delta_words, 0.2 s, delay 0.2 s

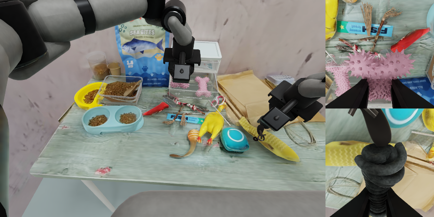R 327 352 313, 3 97 25, -62 -18 77, 18. L 54 308 429, 0 100 7, -99 -1 10, 27. Base. Camera 478, 0 72 70, 100 0 0

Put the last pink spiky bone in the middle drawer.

R right 0 close 6 L right 8 down 24 away 54 tipnear 6 tipleft 1 close 7 B500500500
